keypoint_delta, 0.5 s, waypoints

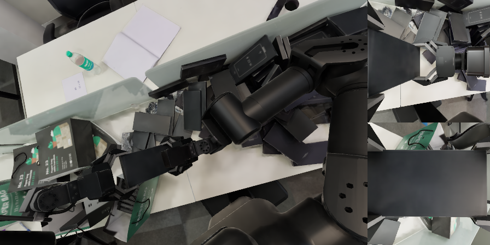R -174 587 -69, -81 53 -26, -31 0 95, 90. L -246 473 -93, 42 89 15, 31 1 -95, 94. Camera 877, -18 98 9, 98 18 0

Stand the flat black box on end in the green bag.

R499499499505500489498500511 L501501499497500507501500494
